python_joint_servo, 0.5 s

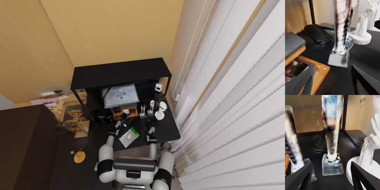R joints 32 0 -13 -129 -14 17 0, 503 -115 127, 99 4 -12, 4 -100 -1, 56. L joints 18 20 0 -115 7 8 -46, 507 92 103, 66 -74 -14, -75 -66 -1, 55. Camera -92 -29 1199, 63 2 -78, 5 -100 2
right.servo_j([0.566, 0.002, -0.224, -2.258, -0.244, 0.295, -0.006])
right.gripper.move(0.056)
left.servo_j([0.306, 0.347, 0.006, -2.011, 0.128, 0.133, -0.794])
left.gripper.move(0.055)

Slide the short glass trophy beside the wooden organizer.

right.servo_j([0.569, 0.005, -0.226, -2.258, -0.248, 0.298, -0.006])
right.gripper.move(0.057)
left.gripper.move(0.056)
